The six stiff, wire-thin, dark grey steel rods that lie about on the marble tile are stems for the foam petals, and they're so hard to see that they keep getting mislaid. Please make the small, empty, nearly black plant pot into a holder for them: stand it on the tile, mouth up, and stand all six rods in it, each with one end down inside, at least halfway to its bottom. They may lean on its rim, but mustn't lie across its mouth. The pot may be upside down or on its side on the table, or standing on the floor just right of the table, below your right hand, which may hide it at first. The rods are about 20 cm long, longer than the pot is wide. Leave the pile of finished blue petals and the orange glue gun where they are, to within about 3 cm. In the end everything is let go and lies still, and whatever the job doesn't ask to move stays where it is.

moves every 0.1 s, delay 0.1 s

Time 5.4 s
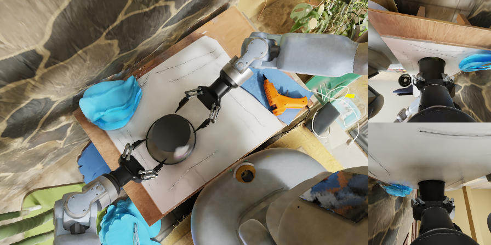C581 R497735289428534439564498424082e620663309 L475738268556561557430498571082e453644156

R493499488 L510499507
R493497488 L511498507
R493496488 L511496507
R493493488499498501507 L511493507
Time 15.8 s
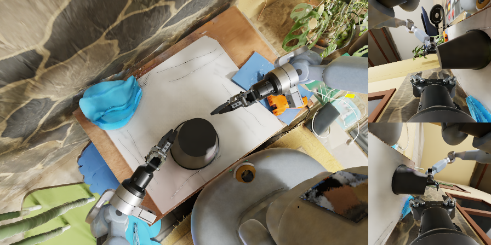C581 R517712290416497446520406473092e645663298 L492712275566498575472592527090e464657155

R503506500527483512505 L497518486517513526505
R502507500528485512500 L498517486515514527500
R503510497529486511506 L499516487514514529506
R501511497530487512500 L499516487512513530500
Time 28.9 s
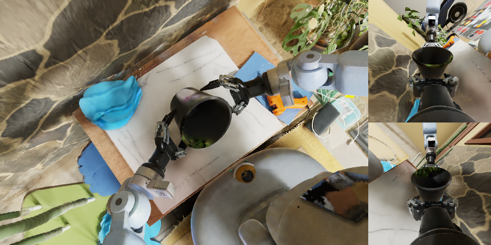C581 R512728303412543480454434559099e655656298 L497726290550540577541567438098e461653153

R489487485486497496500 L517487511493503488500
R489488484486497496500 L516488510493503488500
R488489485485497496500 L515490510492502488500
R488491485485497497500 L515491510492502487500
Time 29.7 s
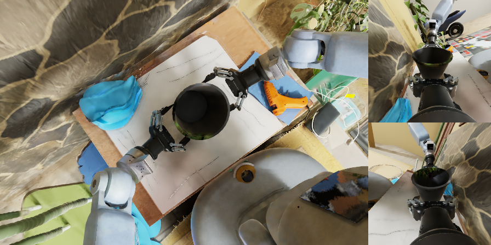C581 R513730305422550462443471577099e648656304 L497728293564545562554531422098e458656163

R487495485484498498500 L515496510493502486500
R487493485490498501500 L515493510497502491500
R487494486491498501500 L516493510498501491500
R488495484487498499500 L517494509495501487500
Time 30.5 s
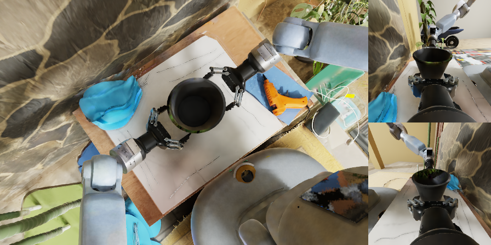C581 R513734305429546447441502581099e639659306 L497732294575540552557500418098e459660172

R487491485496498502500e492508495 L514490510501501496500
R487489484497498504500 L515488509503501497500e506507502
R488489484497498504500 L515488508503501497500e506507502
R488489484498498504500 L516488508503501497500
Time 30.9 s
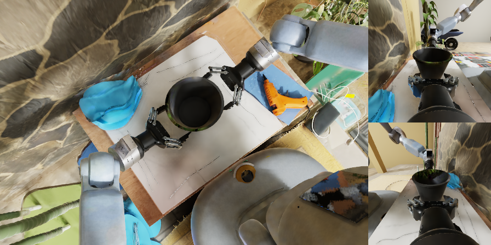C581 R513734305429546446441504581099e637661306 L497732294576540552557498418098e459662174

R488489484498498503500 L515488509503501497500
R488489484498498503500 L515488509503501497500
R488489484498498504500 L515488509503501497500
R488488484498498504500 L516488509503501497500
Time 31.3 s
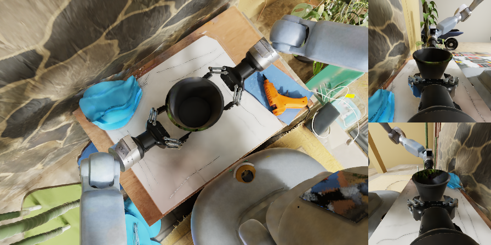C581 R513735305429546447442504581099e637661306 L497733294575540552557498418098e460662174

R488488484498498504500 L516488509503501497500
R488488484498498504500 L516488509503501497500
R488488484498498504500 L516488509503501497500
R488491484498498504500 L515491509503501497500
R488494484498498504500 L515494509503501497500
R488495484498498504500 L515494509503501497500
R488496484498498503500 L515495508503501497500
R488497484498498503500 L515496508503501497500
R488496484497498503500 L516496509503501497500
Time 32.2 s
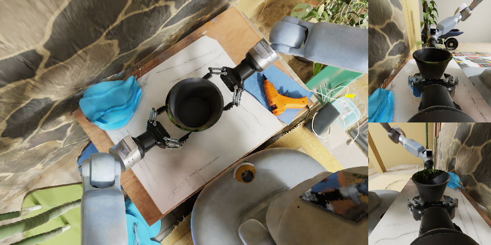C581 R513737305429546447442504581099e636662305 L497735294575540552557498418098e460663174

R488496484497498504500 L516496509503501497500
R487497483498498504500 L516496509503502497500
R487496483498498503500 L515495508502502497500
R487496483498498503500 L516495508503501497500
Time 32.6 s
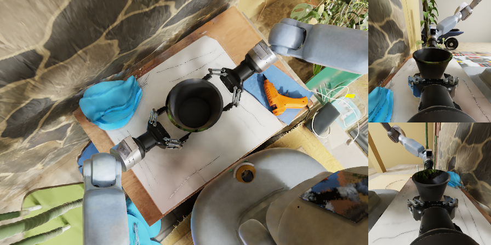C581 R512739306429545447442504581100e635662305 L497737294576540552557498418098e461664175

R500500500500500500490 L500500500500500500500
R500500500 L500500500
R500499499500500500504 L501499500
R498498497
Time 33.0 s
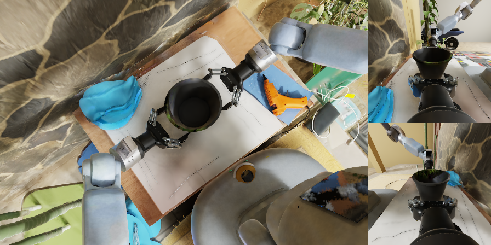C581 R513739306429546447442504581095e635662305 L496737295575540552558498418096e461664176

R498498496 L502499500
R498498496 L502499500
R505497501 L495498494
R512496505 L489497488
R521496514 L478498480
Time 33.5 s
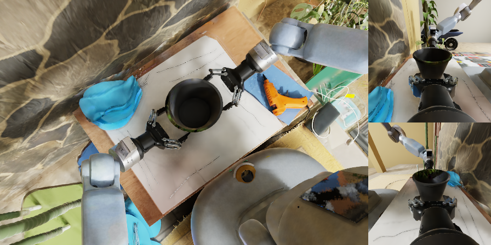C581 R515738306429545446441504581094e636661305 L495736293576539552557498418093e460662173

R527496519 L471498475500498501500
R509495532504503493490 L473495460500489501514
R489493541509505485460 L481491446499482500500
R464491538511505485460 L491487434498482499496
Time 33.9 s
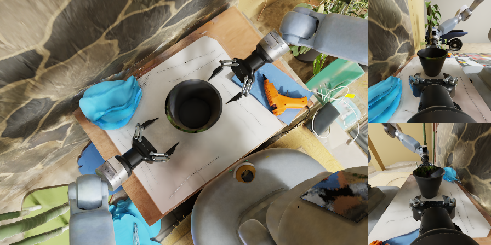C581 R517737320434560454447506584068e634658309 L483732275565539566571499430100e458648156

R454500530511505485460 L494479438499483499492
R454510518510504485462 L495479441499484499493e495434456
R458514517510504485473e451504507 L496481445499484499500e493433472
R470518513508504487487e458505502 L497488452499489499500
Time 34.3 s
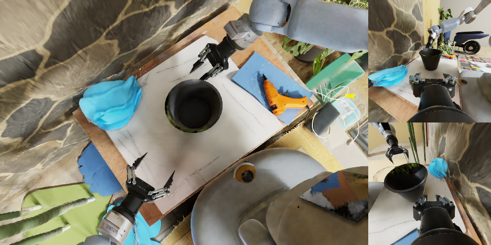C581 R499741327447579468453504588024e620656314 L479723254547537580587499450093e455626140

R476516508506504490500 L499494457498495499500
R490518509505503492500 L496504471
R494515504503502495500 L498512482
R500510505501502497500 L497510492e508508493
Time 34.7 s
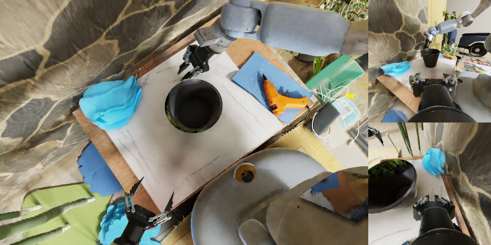C581 R493746329454585474457504590022e610657315 L478724244545538581588498453093e453616139

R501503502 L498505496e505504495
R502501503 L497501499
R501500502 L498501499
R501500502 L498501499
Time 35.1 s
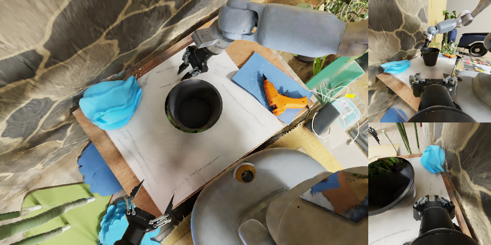C581 R493747329454585474457504590022e609658314 L478725243545538581588497453093e454618137

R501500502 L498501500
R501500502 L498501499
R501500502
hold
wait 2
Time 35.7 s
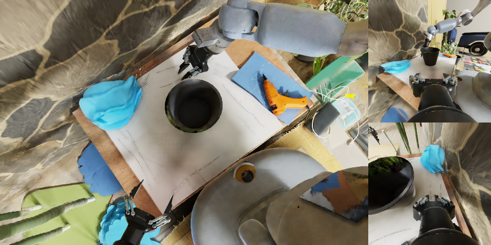C581 R494747330453584474456504590022e611658314 L478725243544538581588498453093e454617137

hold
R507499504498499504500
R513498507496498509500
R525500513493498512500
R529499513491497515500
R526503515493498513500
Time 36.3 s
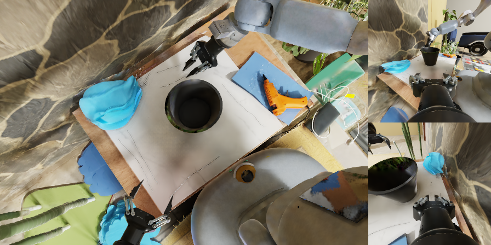C581 R501745333441572464451503587022e615658314 L478725243544538581588498453093e454617137

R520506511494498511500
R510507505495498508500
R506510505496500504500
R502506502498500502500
